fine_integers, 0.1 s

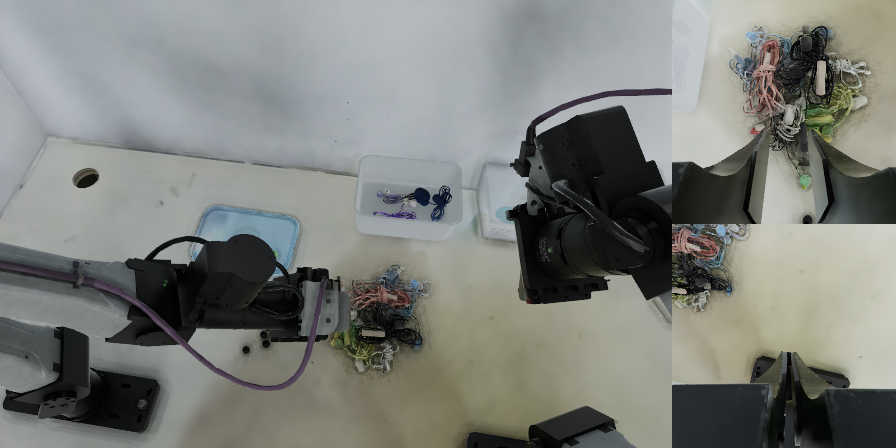R 162 -235 201, 39 11 -91, 26 -97 0, 4. L 150 -11 80, 30 -82 -49, -93 -15 -32, 32. Camera -107 -58 715, 53 8 -85, 16 -99 0
16206,-23488,20075,-29932,-3983,-6385,358,14987,-1120,8004,16776,-17308,12801,3191

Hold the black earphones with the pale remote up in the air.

16219,-23494,20101,-29938,-3978,-6394,0,13059,-3257,8987,14056,-18213,13263,3258
